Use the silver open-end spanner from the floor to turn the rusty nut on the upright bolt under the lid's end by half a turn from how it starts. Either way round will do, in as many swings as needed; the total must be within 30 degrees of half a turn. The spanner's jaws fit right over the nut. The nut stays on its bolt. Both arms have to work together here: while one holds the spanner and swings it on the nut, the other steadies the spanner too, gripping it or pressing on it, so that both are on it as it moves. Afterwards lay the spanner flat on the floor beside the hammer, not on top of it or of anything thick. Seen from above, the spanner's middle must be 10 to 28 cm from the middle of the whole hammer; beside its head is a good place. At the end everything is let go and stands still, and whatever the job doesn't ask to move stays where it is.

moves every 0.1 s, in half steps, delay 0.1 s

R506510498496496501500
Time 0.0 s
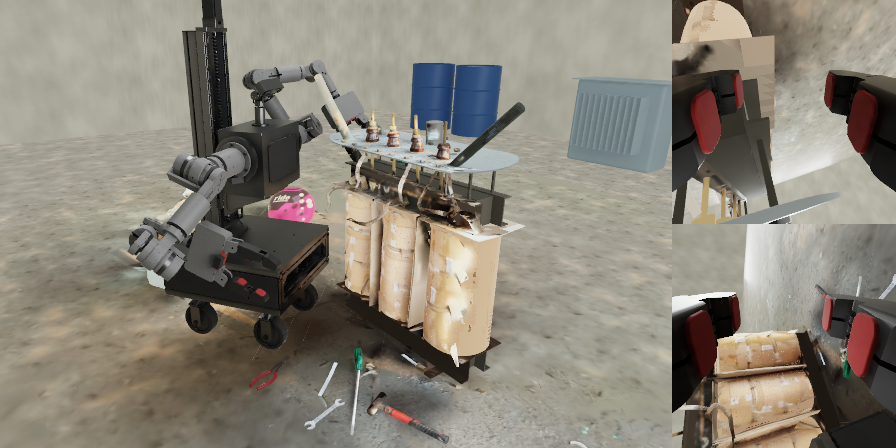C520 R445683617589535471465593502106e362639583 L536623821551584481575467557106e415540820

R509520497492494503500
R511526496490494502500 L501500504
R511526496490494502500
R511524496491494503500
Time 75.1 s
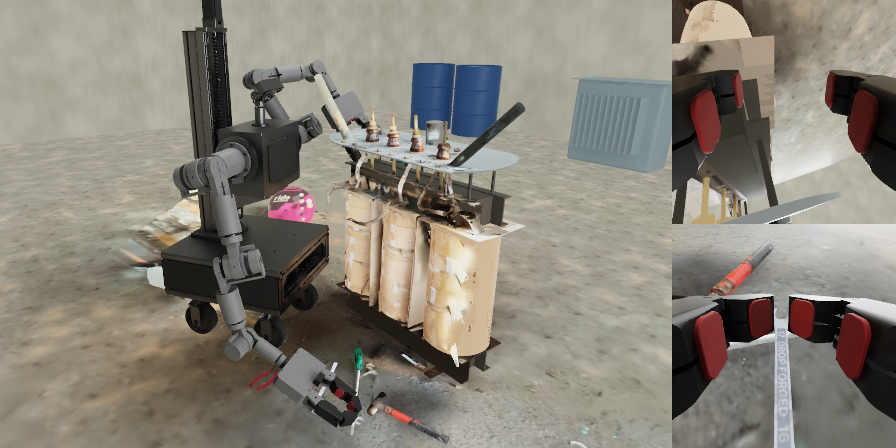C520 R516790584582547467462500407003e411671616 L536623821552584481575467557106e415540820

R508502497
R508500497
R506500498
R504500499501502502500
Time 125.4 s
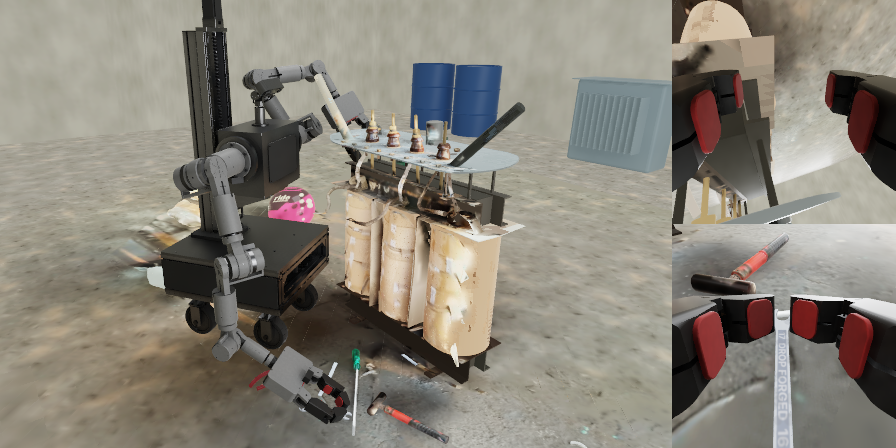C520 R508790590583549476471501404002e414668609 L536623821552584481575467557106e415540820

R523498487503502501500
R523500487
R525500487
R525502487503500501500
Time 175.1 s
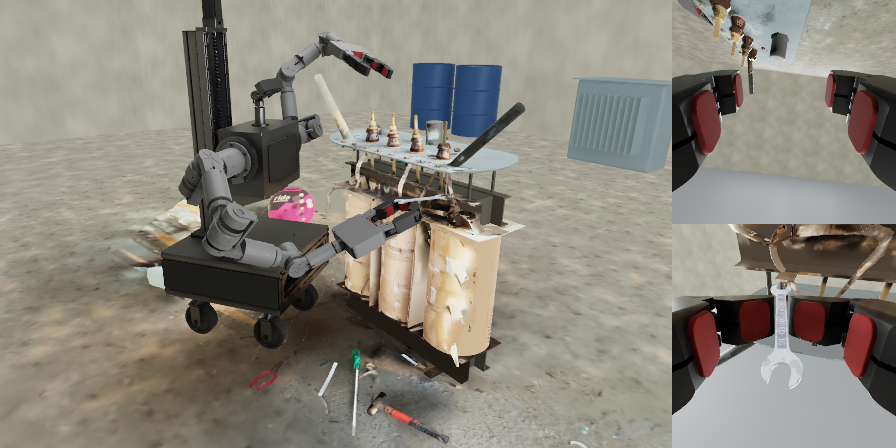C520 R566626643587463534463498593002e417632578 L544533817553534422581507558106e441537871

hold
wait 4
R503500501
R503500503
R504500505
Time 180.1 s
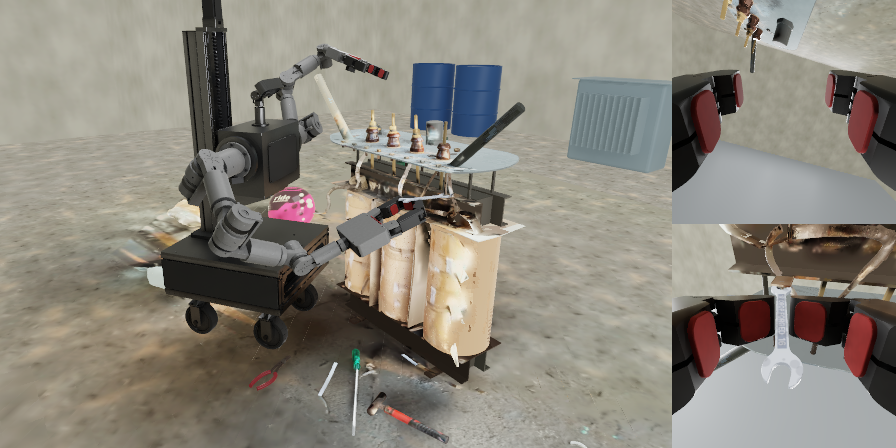C520 R570626646587463534463498593002e420634580 L540534832553519417579526556106e439550886

L487522558461508510500e510606579
L492528543459514511500e523618575
L497532527461520514500e544624569
L500528506462526514500e564626558
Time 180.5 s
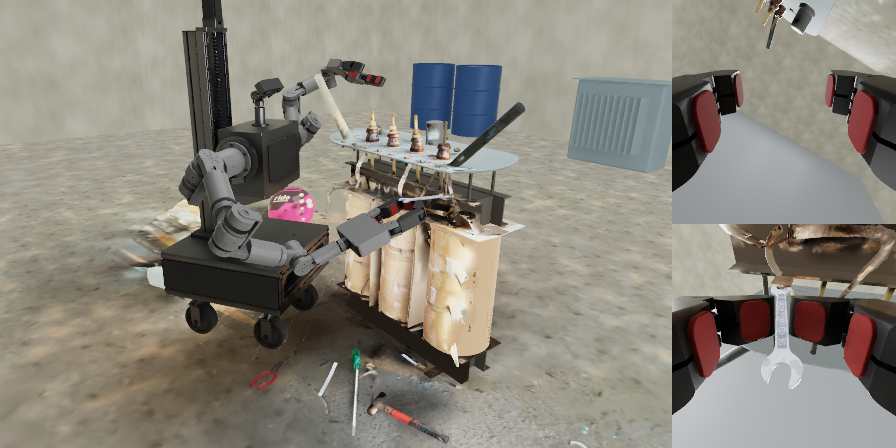C520 R570626646587463534463498593002e420634580 L538539843545498411579547539106e443572902

L501524480466530512500e582624543
L501516455472536510500e599616528
L496506431477542508500e620602509
L491494410485544505500e633582492
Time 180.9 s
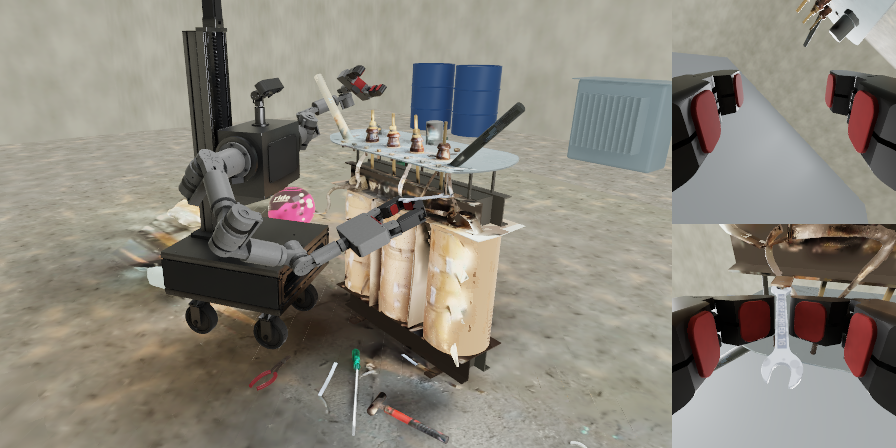C520 R570626646587463534463498593002e420634580 L538543838524481405579560508106e461596909

L479480390492544503500e642558474
L464470377500544500500e645530460
L447460366509544495500e644502445
L433458358516540490500e637472433
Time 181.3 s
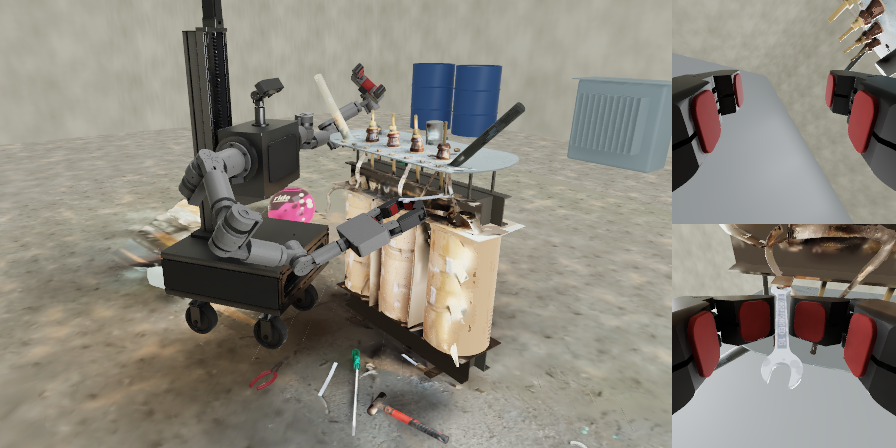C520 R570626646587463534463498593002e420634580 L533539814494478403576563481106e489606904

L416456356520536486500e620450426
L402462361524530485500e602430422
L394468366527524482500e579414420
L390478374528518477500e560402419
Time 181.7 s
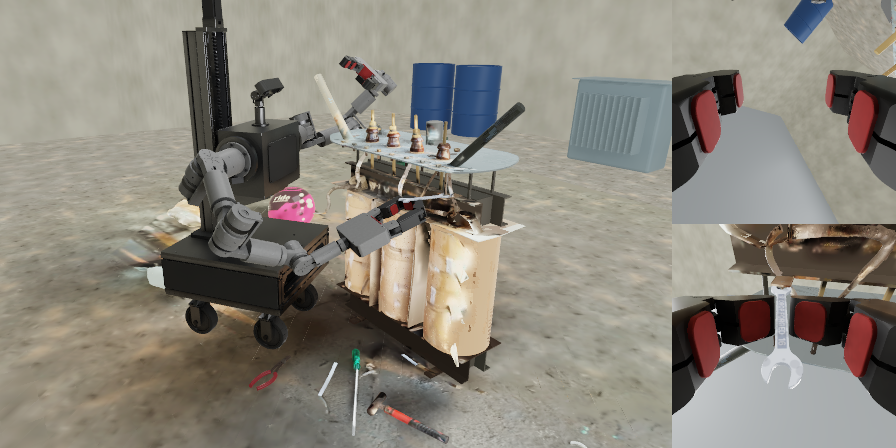C520 R570626646587463534463498593002e420634580 L516532785469494405575560472106e513595889

L389488383527514475500e540396422
L395498393527508475500e520396427
L404506405525504476500e504400430
L412512417523500477500e493408439
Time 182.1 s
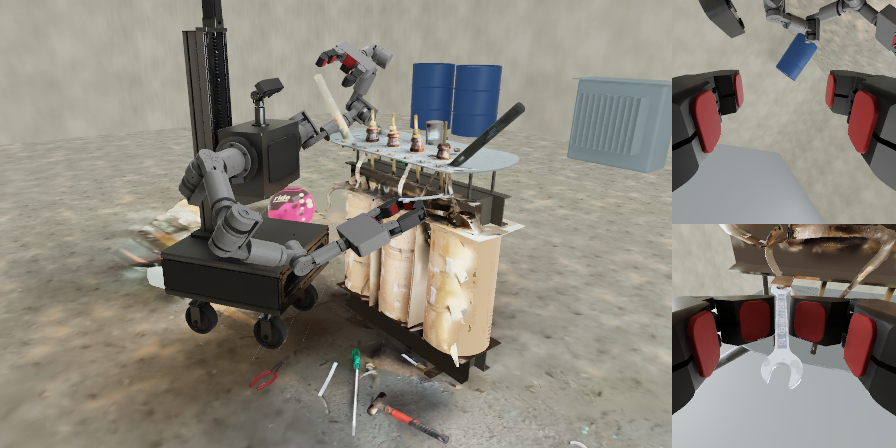C520 R570626646587463534463498593002e420634580 L493530762462519410582552476106e521575873

L425516429520498480500e485418446
L436516442515498482500e480434456
L452514456512498485500e481448464
L468512469509498488500e482460475
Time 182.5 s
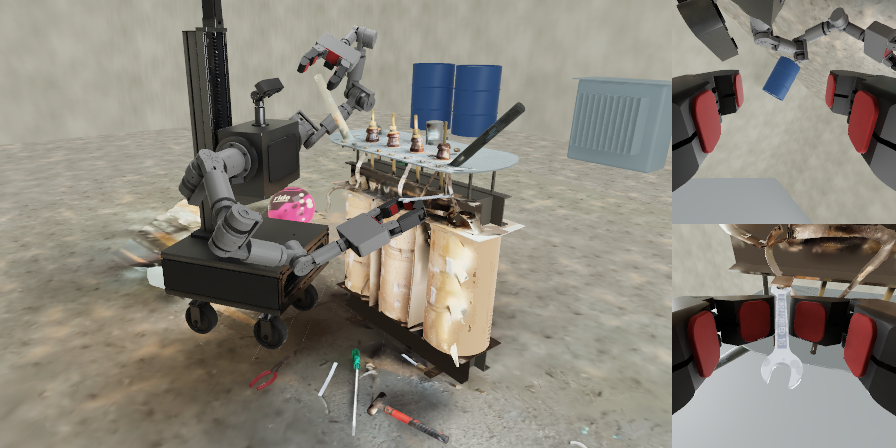C520 R570626646587463534463498593002e420634580 L479533748466536413589543483106e518560863

L481508482506498494500e488476485
L493502492e495490493
hold
hold
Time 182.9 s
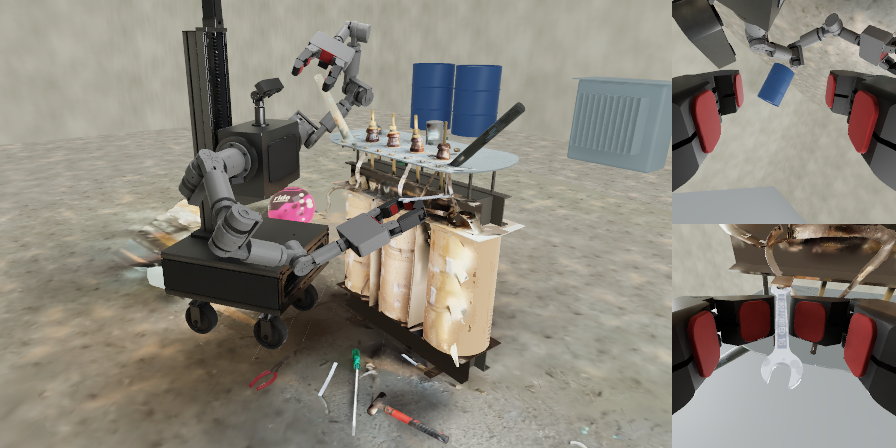C520 R570626646587463534463498593002e420634580 L475534744469540414591540486106e516555859

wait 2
L503500497e501502502
L508502486501496504500e501500497
L518502472504490511500e504498492
L528502456506486517500e503496486
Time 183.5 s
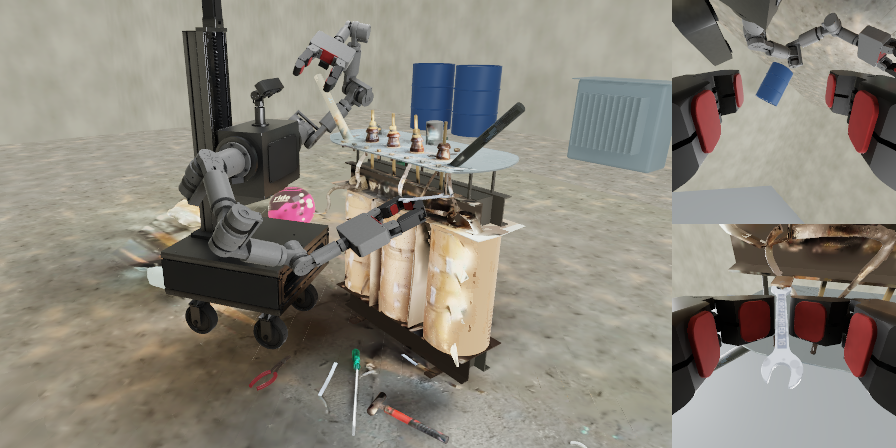C520 R570626646587463534463498593002e420634580 L477534742470540414590542488106e516555859

L540504441508482521500e503494480
L549508429508476527500e504494477
L556514420509472531500e505494473
L566520412510470533500e505490466
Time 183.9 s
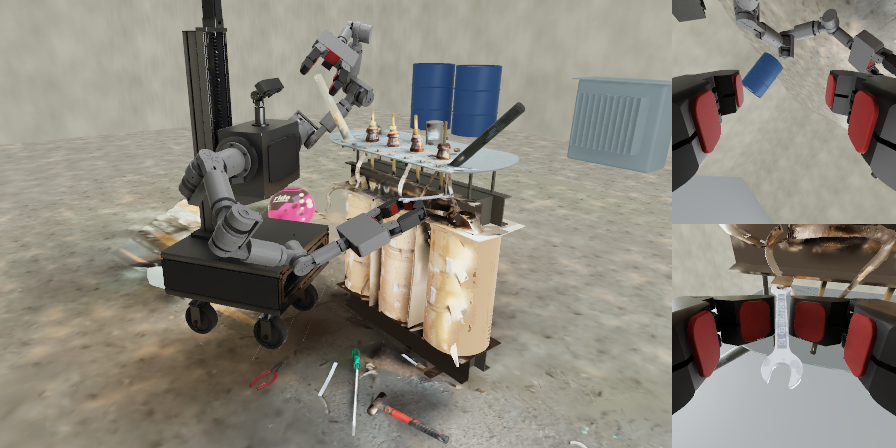C520 R570626646587463534463498593002e420634580 L485535729476540412582557504106e517553855

L574524405510468533500e503490461
L581532400510466535500e503490456
L584538397509462537500e503490454
L589546395509460537500e502492452
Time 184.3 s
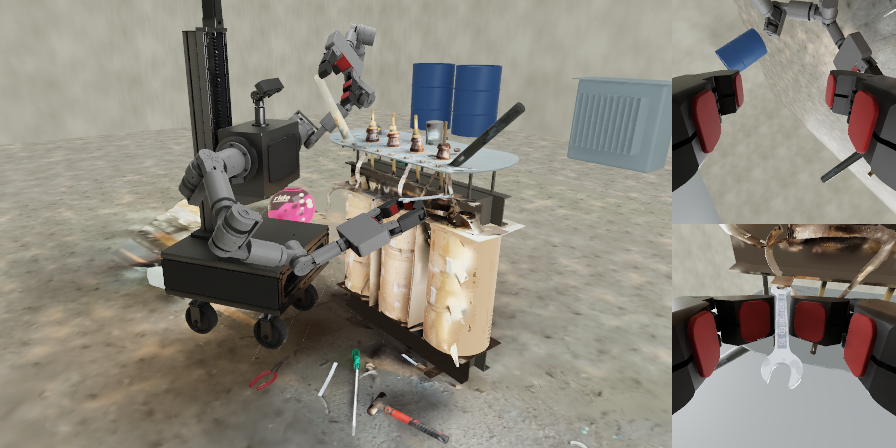C520 R570626646587463534463498593002e420634580 L501541709487542410561575527106e518551847

L592552396507460536500e500492449
L595558399505458537500e500496449
L597562403504458535500e500496447
L594564406501460532500e498498443
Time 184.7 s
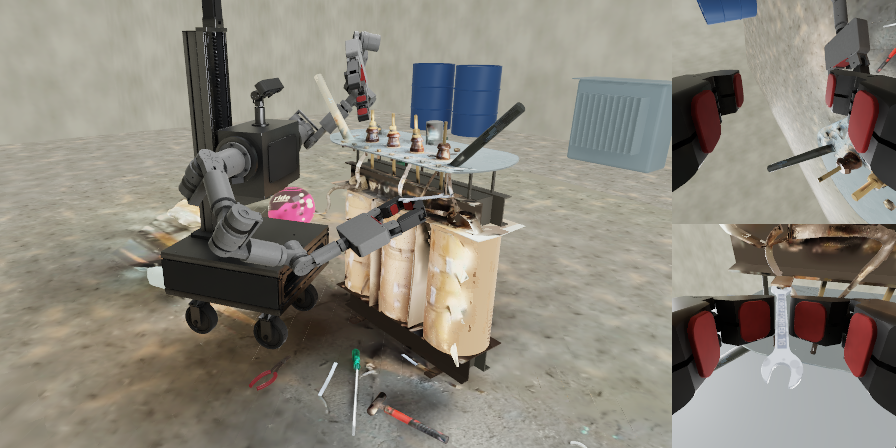C520 R570626646587463534463498593002e420634580 L521552688503545411527586544106e518550836

L590566410498460530500e499502445
L586568415498462529500e497502444
L580568422496464525500e497504444
L576566428494466524500e495506446
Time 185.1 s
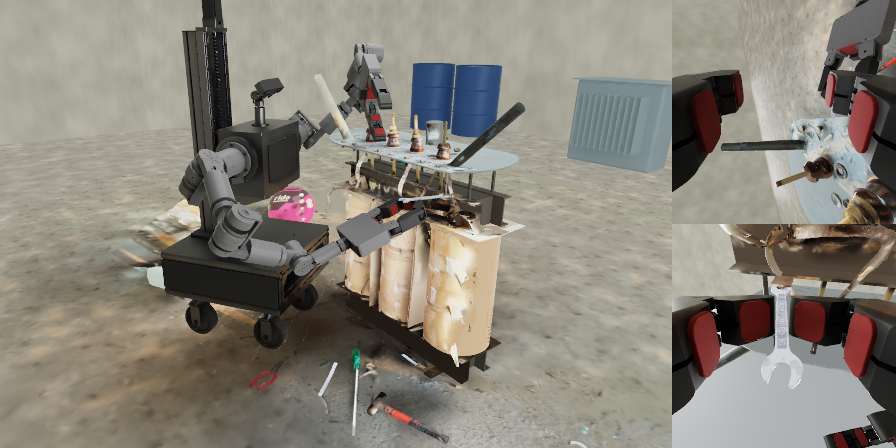C520 R570626646587463534463498593002e420634580 L540566669518547413494588546106e517550825

L566566431492468520500e494508449
L558562436490470519500e494508449
L548558440489474517500e493510451
L541554444490478514500e492510454
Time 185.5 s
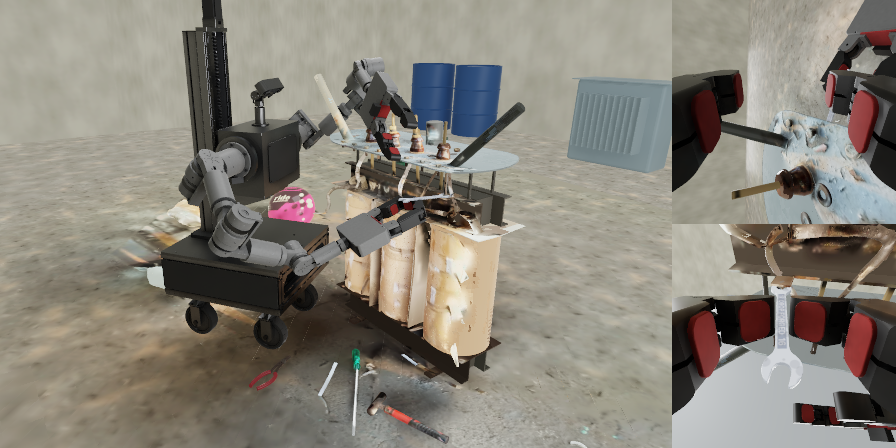C520 R570626646587463534463498593002e420634580 L553579655531545416470588536106e516552814

L533550450490482514500e491510457
L526544454490484512500e493512462
L519540459489488510500e493512464
L514538463491490510500e493510470
